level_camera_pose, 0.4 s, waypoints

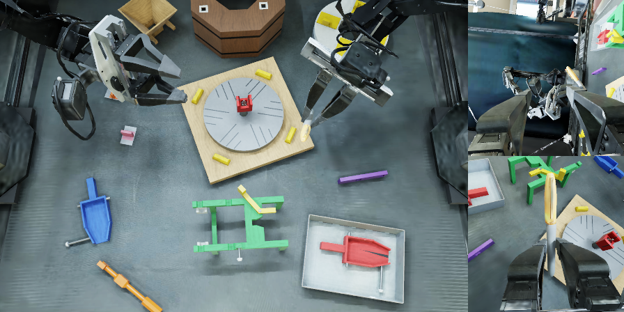R 123 608 275, -51 62 -60, -84 -19 51, 11. L -83 508 283, 85 -10 -51, 2 99 -16, 46. Camera 722, 0 94 33, 100 0 0
R531652319449562440416481551011 L479627321585490449502599484046

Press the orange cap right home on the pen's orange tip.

R544658322469582452407484533000 L479627320585490449463558428046
